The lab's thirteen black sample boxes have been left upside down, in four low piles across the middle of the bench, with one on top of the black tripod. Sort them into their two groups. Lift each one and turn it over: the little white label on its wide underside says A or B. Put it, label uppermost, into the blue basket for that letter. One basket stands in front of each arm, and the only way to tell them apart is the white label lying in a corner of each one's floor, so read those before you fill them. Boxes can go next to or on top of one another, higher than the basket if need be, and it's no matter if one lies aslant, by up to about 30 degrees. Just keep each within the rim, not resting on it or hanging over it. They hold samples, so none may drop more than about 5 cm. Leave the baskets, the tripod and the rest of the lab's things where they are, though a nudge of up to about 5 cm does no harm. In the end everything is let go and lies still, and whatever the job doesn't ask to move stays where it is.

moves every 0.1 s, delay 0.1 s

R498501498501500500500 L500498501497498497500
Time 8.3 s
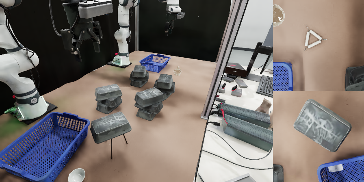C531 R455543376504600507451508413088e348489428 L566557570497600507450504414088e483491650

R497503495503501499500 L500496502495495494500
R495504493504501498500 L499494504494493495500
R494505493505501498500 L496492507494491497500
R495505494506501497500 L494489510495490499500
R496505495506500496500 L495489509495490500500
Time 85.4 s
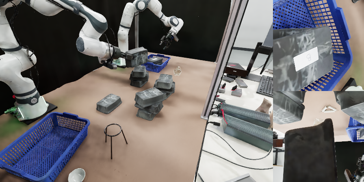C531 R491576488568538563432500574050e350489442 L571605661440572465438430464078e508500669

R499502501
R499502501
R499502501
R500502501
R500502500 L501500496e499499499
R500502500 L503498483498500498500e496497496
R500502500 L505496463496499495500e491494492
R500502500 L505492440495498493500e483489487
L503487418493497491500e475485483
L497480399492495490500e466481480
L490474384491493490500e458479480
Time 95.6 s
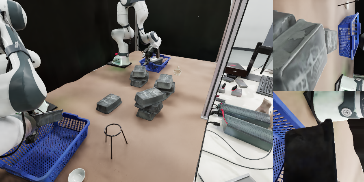C531 R394606363470552580483415550050e367508394 L517616571450537422479407470088e486493648

R503543497 L511548501499517502500
R503544498 L493539490500515502500
R503542500 L482527484500511502500
R504537501 L479512483499506502500
R506525502 L485500488497502501500
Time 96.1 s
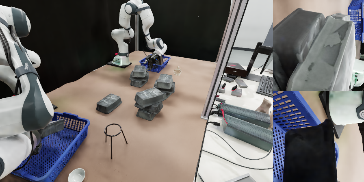C531 R393620362469553579484415550050e370513391 L517630567439538431476407471088e495503629

R507520503 L488495492497501501500
R508517503500500497490 L491496494
R509516502500500497490 L491497494
R509516503500500497490 L490498494
R509516503501500496490 L490498494
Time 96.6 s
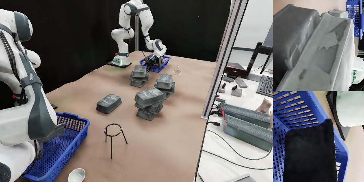C531 R393626362468552579484415550050e372516389 L513630563437536431476407473088e494504627

R509516503501500496490 L491499495
R509516503501501497490 L491499496
R509516502500501497490 L491499497
R510513502500501497490 L493499499
R510509502500501496490 L494498502
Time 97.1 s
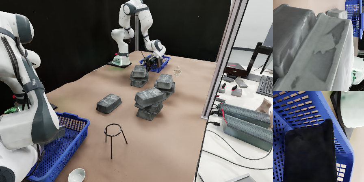C531 R392630362467552579484415550050e373518388 L511630560437536431476407473088e493504626

R510506502500501496490 L496498503
R510505502500501496490 L496498504
R510505503500501496490 L496498504
R510505503501501496490 L496498504
R509504503501502497490 L497498504
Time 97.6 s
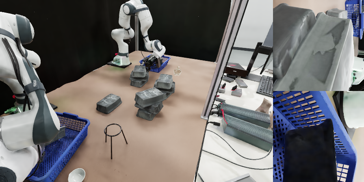C531 R393630362468553578482415550050e373518388 L511630560437536431476407473088e493504626

R507503503501502498490 L497497503
R504502501 L499496502
R502501500 L500495501
L500495501
L501495501
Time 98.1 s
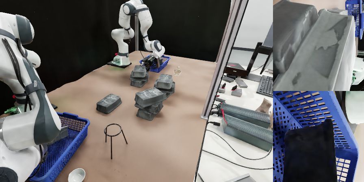C531 R395631362470553579481415549050e373519388 L510631561437536431477407473088e493504626

L500496501
L500497501
L500498501
hold
hold
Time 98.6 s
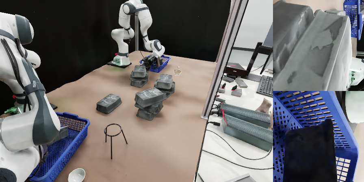C531 R395631363470553580481415549050e373519388 L510630561438535430477406474088e493503627

hold
hold
R499504501495500498535 L499494500500500500460
R499508502489500496535 L499488499500500500460
R499516501485500495535 L498481499500500500460
R498518502483500494528 L497477499501500500460
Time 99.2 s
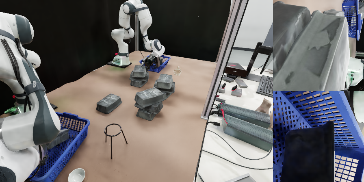C531 R396636360472559575479420556070e373517389 L510627560438534429476406475060e492502629

R497518502483500494515 L496477499502500500460
R496518501482500494500 L495479501503501500460
R495515501484500495500 L496474503504502500460
R494513502485500495500 L497467504505502500460
R494509503487500496500 L498461503504501500460
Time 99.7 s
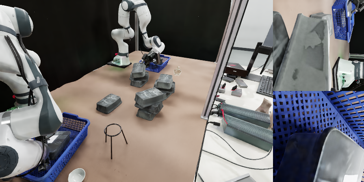C531 R398646357477576561473434571085e371513393 L510617559439533428477406476048e488496637

R496499500491500497500 L497453500505499502460
R497489496494500499500 L496450498506498503490
R499483492496500499500 L495452497506497504490
R501474486 L494456491509494507490
R503467482 L494462487511492510490
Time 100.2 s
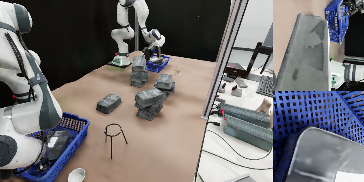C531 R399645354480580556472441575085e370510395 L510600557440533427482406471048e483491651

R502456486 L493473485512492511490
R500449490 L493482484512492510490
R497447494 L495488484511492509490
R494445496499499503500 L497491482510491509490
R492444497498498504500 L498490480509490510490
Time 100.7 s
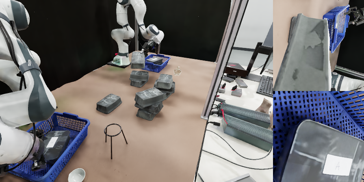C531 R402630350483581557471441575085e367506398 L508593552444535425498409459048e478488660

R492447497498498504500 L498490479508490510490
R495448502498500504500 L498490479508490511490
R497449507499502505500 L498489478508490511490
R498452509499503505500 L498489479508491510490
R503459519500506505500 L499489479508490510490
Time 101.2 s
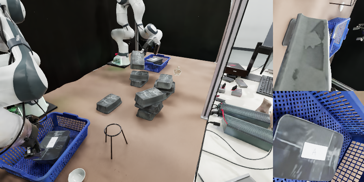C531 R404613350484580558472440575085e362502402 L507591547448535423515414451048e477488661

R509466528502509505500 L499487478508490511490
R512472533503511504500 L499487478507490510490
R516478540504513503500 L499487478507490510490
R517483544504514503500 L499487477507490511490
R516485546504515503500 L499487477507490511490
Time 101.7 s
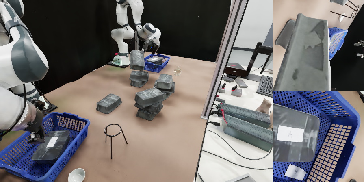C531 R411603361489576564486436575085e359498407 L506589540452536420533423446048e476488661

R516485549505515502500 L500487477507490511490
R517485550505516501500 L500487476506490511490
R516485548504515501500 L500486476506490510490
R516486548503516501500 L500486475506490510490
R517487549503516501500 L500485474506490511490
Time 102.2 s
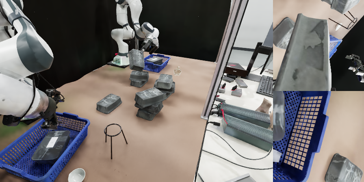C531 R419599374499572570499430572085e356495411 L505587536457536417548432445048e475488662

R517488548503516500500 L500485474506491511490
R517488548503516500500 L500485474506490511490
R517488548503516500500 L500486474506490511490
R516488547503516500500 L500486475505490511490
R516488548503516500500 L499486474505490511490
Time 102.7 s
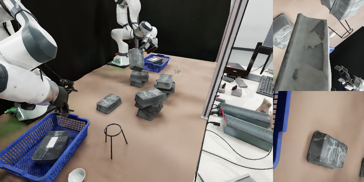C531 R429595389513567573511426566085e350492418 L504584530461537415563444447048e474488661

R516487548504517500500 L499486474505490512490
R515488547504516499500 L499486474505490511490
R515488547503516499500 L499486474505490512490
R515488547503516499500 L499486473505490512490
R514488546503516499500 L499487473504491512490
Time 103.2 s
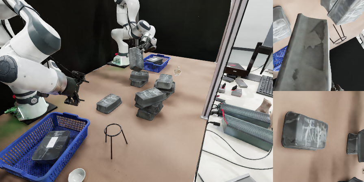C531 R439591404528562574521421558085e343489425 L503582524466537413576457452048e473488660

R514488547503516499500 L499488473504491511490
R514488547503517499500 L499489472504490512490
R513488545503516499500 L499490472505490511490
R512488546503516499500 L499491471505490512490
R512488546503516498500 L499491470504490512490
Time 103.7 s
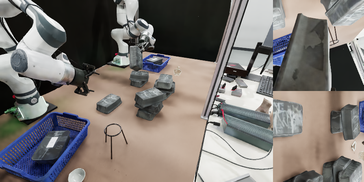C531 R448587419543557570529417548085e335487432 L502578519471537412587471460048e472488660

R511489544503516498500 L500492470504491512490
R511489544503516498500 L500493469504491512490
R511489543503516498500 L500494468504490512490
R509489540503515499500 L500496468504491511490
R503492530501511500500 L499498471504493508490
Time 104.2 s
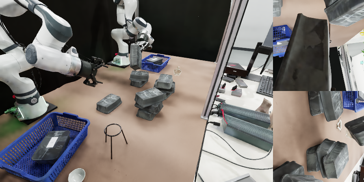C531 R458583435558551564534414538085e328487438 L502575514476536410594486469048e471488659

R501493524501510500500 L500499472503494507490
R501492520501509499500 L501499474503494507490
R500493519501508499500 L501499475503495506490
R499494518501507499500 L500500476502495506490
R497495516501506499500 L500499476502496505490
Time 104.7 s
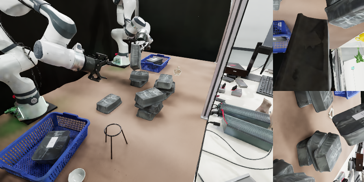C531 R462581443565548559536412532085e325487441 L501573511479537409597494475048e471488657

R496495513500506499500 L500500478502497504490
R495496512500505499500 L500500478502497504490
R495495511500505499500 L500500478502497503490
R494495511499504499500 L499500478502497503490
R494496510499504499500 L499500479501497503490
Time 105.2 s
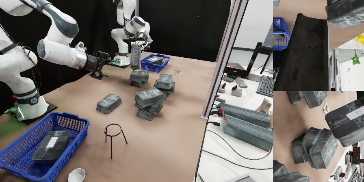C531 R464580446568547556537412529085e324488442 L501573509480537409597498477048e471488656

R492496508499503500500 L499501480501498503490
R491497506 L500502481
R490497504 L500502482
R490497503 L500501482
R490497503 L500501483
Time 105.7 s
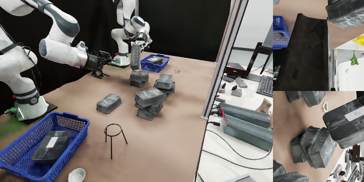C531 R465580447569547555537412529085e323488443 L501573507480537409598500478048e471488654

R490497503 L500501487
R491496504 L501501493
R493497503 L501500498
R496498502 L501499502
L500497504
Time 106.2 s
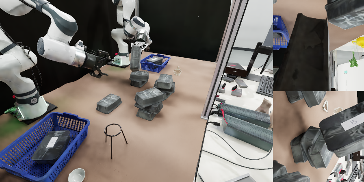C531 R462579448570547554538412529085e320488443 L501574503480538410598500479048e471489650

L500497504
R502502500 L500497504
R503502500 L500497504
R503502500 L500497504
R503502500 L500497504
R503502499 L500497504
R503502499 L500497504
R503502499 L499498504
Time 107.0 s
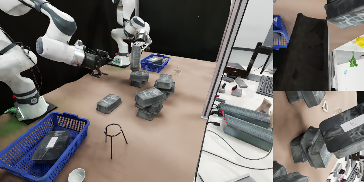C531 R462579448570547554537412529085e319488444 L501573504480537409598500479048e471489650

R503502499 L499500504
R503502499 L499501503
R503501499 L499501502
R503501499
R503499499
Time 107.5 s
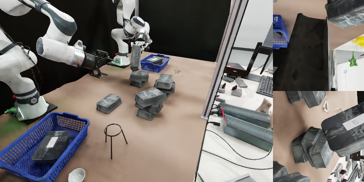C531 R462580448570547554538412529085e320488444 L501573505480537409598501479048e471488651

R503499499
R502499499
hold
hold
hold
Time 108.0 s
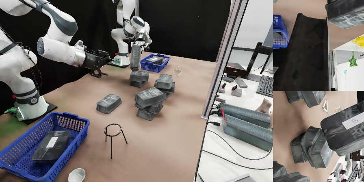C531 R463579448570547554538412528085e321488443 L501573505480537409598501479048e471488653

hold
R502503497 L506502513501499503490
R505507495500499499500 L511504527501498507490
R508510493 L514505537501498510490
R510513492500498498500 L514504545501499512490
R512513492501498498500 L512503549502500513490
R512512493502497497500 L510502548502500513490
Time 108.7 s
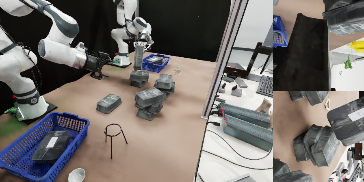C531 R465583446569548554538412529085e326488442 L509576517480537409598512484048e472488659

R512511493502497497500 L509502548502500513490
R512511492502497497500 L509502548502500513490
R511510493502498497500 L509503546502500513490
R511510493502498497500 L510503547502500513490
R511510494501497497500 L510503547503500514490
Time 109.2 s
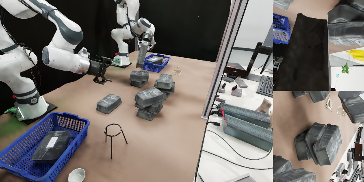C531 R468588443569546556536411529085e334487438 L515579534477536410595527486048e472487670

R511509494501497498500 L510502545503500513490
R511509493502497498500 L511501545503499513490
R511510493502497497500 L511501546502499513490
R510510493501497497500 L511501545502499513490
R510511493501497497500 L511502546503499513490
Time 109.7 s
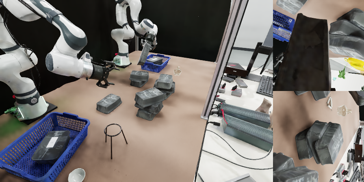C531 R472593440568545558535411529085e342488435 L521581551473535410590542489048e472488679

R510511493501498497500 L512502546503499513490
R510510494502498497500 L512501544503499513490
R510510494502498497500 L513501544503499513490
R511510493502497497500 L514502545504499513490
R511509493502497497500 L514503544504499513490
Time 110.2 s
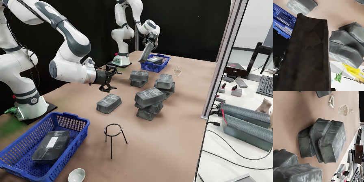C531 R476597438567544559533410528085e349489432 L527583567470533411583556493048e470489685

R511509493502497497500 L514503544504499513490
R510510493501497498500 L515503545504499513490
R509510493501497498500 L515504544505499513490
R509510494501497498500 L516505544506499513490
R508510494501497497500 L518506544506499513490
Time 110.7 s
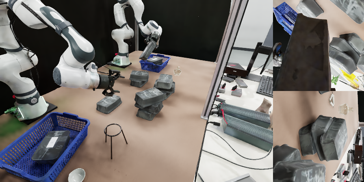C531 R480602435567542561532409528085e356491429 L531584584467530410573568496048e470490687

R508510494501497497500 L520507543507499512490
R508511493501497497500 L522510544508500513490
R509511493501497498500 L524513546509500513490
R509510493501497498500 L524516545509501513490
R509510493501496498500 L525518546510501513490
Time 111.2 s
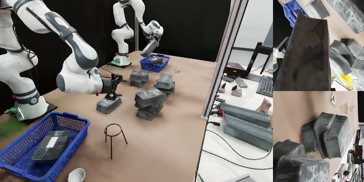C531 R483606433567541562531409527085e362494426 L536583598466527410564577498048e471490687

R508510494501496498500 L525519547511501514490
R507510494501496498500 L524519546511501514490
R506511494501496498500 L524519547512501514490
R506511494501495498500 L523519548512502514490
R506511494500495498500 L522519548512502513490
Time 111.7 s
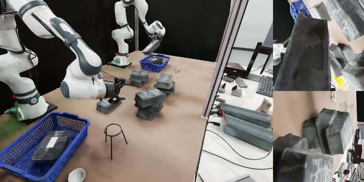C531 R487610430567539563529408526085e369498423 L544586615464525410551586504048e481490675

R506511493500495498500 L522519549512503514490
R505512494500495498500 L522520550513503514490
R504512494500495498500 L521521550513503514490
R504512494500495499500 L521522550513503514490
R504512494500494499500 L520521551512503515490
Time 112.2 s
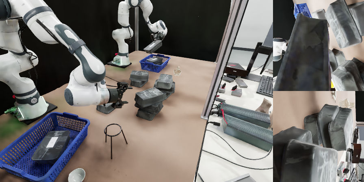C531 R491615427567538564528407525085e375502419 L551588631462526411538592511048e495494662

R504511494500494499500 L519520549511503515490
R511517493501493498500 L518521549511504515490
R518524492501493498500 L517522550511504516490
R520528491501493498500 L515521546510504515490
R525528501501493498500 L514527544510504515490
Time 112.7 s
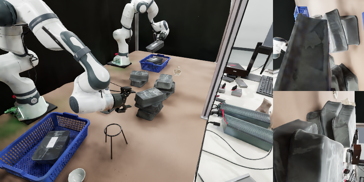C531 R498622424565535567526407525085e382509416 L558592647460527413526595517048e511503657

R528525510501493498500 L513534541509504515490
R523517514500494498500 L509531532508504513490
R521510521499495499500 L505536523507505512490
R519505524499496499500 L502536515506505509490
R517502524499497499500 L500535510504505508490
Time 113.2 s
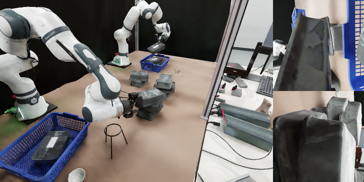C531 R506628429563533570523406524085e390517414 L562602656457528414517596523048e522512657

R512500517 L499528508503504506490
R511500513 L499525507503504504490
R510500511 L500523507502503503490
R510501510 L500522506502503503490
R510501510 L501522505502502503490
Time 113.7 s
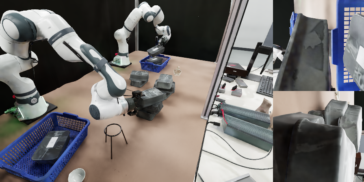C531 R510629434562533571522406525085e392519415 L561607656455528415516596523048e526516657

R509501510 L501522505502502503490
R509501509 L501523505502502502490
R508500509 L502523505503502502490
R508500508 L502523505503501502490
R506499506 L503519504503501502490
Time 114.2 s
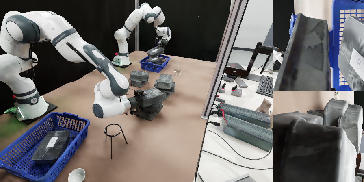C531 R513629437562533571521406525085e394520416 L561611657454527416515596523048e527518657

R504499504 L503516504
R502499503 L503514504
R502499502 L503514504
R501498502 L503514504
R501498502 L502512503
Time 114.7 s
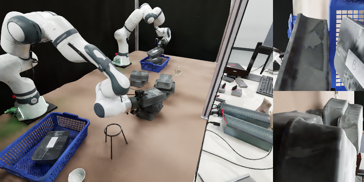C531 R514630438562533571522406525085e394520416 L561613657454528416515596524048e529520656

L502509502
L501505501
hold
L500497500
L499496500
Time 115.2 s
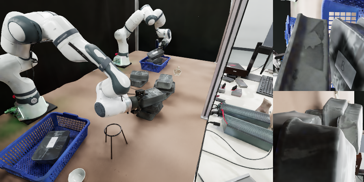C531 R514629438562534571522406525085e394520416 L562616658453529417514596526048e530522656

L499495500
L499496499
L499496499
L499496499
L499496499
L499496499
L499497499
L499497500
L499497500
L499498500
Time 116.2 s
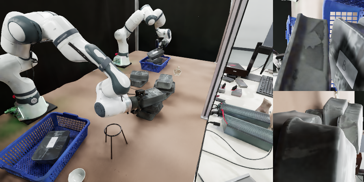C531 R514629438562534571522406525085e394520416 L562615658453528417514596525048e530522656

hold
hold
hold
L498500499
hold
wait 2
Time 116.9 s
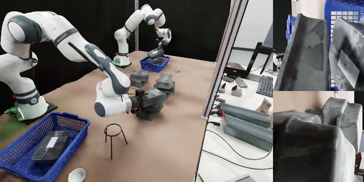C531 R514629438562534571522406525085e394520416 L561615658453528416514596525048e530522656

hold
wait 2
R499494501500500501460 L500505500505500497519
R499488502500500501460 L500510500510500495519
R500482502499499500460 L500514502514501493519
R500479503499499500460 L501516502516501492515
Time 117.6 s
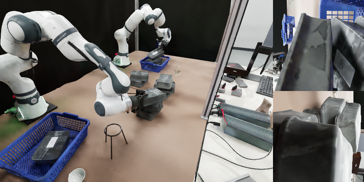C531 R515625438563533571522406524057e393519417 L562617658455537419519593532066e527519654

R498480503499499501460 L501516505517501492500
R497483503499499501460 L501516508517501492500
R495476502498499502460 L502507512512501494500
R495467502498498501460 L504498515508500497500
R495458502498498501460 L506492518505500499500
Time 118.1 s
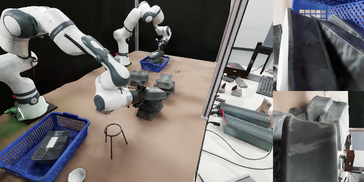C531 R516617438564532570522405523050e389514419 L563620660459551425526586544067e523515649

R494453504496495499490 L508487521504500500500
R493452506494493498490 L510482521503501500500
R493454508493492497490 L511478521503502501500
R493465510492490495490 L510467517502502501500
R493475512491489493490 L508458514502502501500
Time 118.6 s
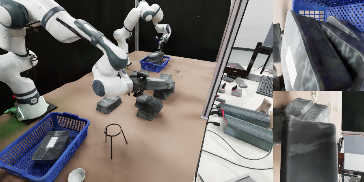C531 R516598440562533572516406529050e383507421 L566615665460553425527585546067e521512652

R493485513491488493490 L507453511
R493491514491486491490 L505453500501503502500
R494494513490485489490 L503454489501504502500
R496495511490486489490 L502461482502504502500
R498495511490486489490 L500473471502505502500
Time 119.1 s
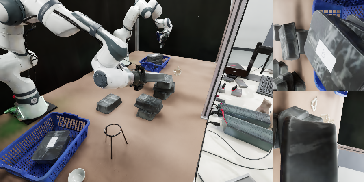C531 R513593445555534576502408539050e380505423 L567597663459551424527586544067e515507654

R500494511491486488490 L497484463502506502500
R501494511491486488490 L495492460502506502500
R501494511491486488490 L494498457502506502500
R502495511491486488490 L495500456502505501500
R502495511491486488490 L497501457501504500500
